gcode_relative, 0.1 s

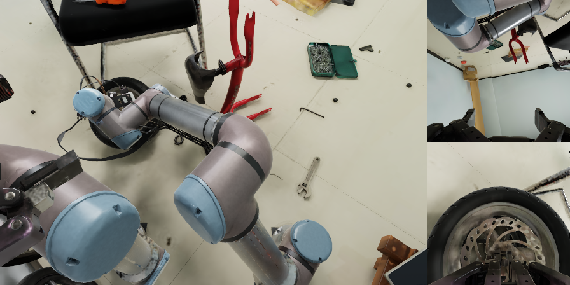R 453 376 195, 52 19 -83, 85 -10 51, 11. L 9 106 785, 77 -60 -22, 64 75 20, 88. Camera -95 -36 939, 49 3 -87, 3 -100 -1

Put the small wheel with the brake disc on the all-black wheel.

T1 G91 G1 X0.7 Y0.1 Z-0.9 A0.0 B0.0 C0.0 S0.0
